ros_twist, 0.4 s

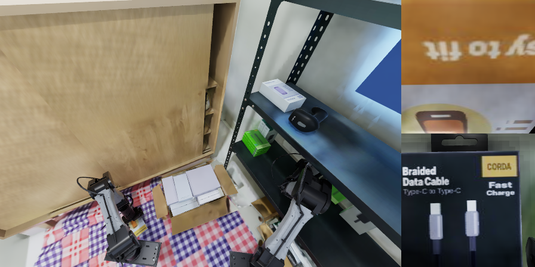R 444 -613 471, 53 -85 -3, -85 -53 0, 97. L 176 414 21, -18 -20 -96, 71 -70 1, 89. Camera -45 -4 1214, 67 4 -74, 10 -99 3

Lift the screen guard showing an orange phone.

right_twist: {linear: {x: -0.002, y: 0.012, z: 0.036}, angular: {x: -0.03, y: -0.03, z: 0.06}}
right_gripper: {position: 0.098}
left_twist: {linear: {x: 0.017, y: 0.019, z: 0.042}, angular: {x: 0.04, y: -0.03, z: 0.00}}
left_gripper: {position: 0.082}
